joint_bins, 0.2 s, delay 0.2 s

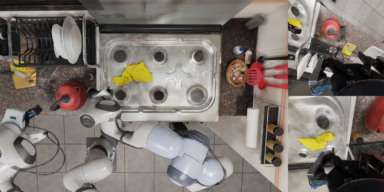R joints 27 33 35 -101 -49 130 93, 414 259 166, 34 -1 -94, 8 100 2, 72. L joints 23 -39 15 -146 9 123 5, 320 562 374, 23 12 -97, -47 88 0, 87. Camera 507 18 1372, -11 0 -99, 0 -100 0

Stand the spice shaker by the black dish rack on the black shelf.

137 144 124 148 122 127 120 209 128 128 128 128 128 128 128 255
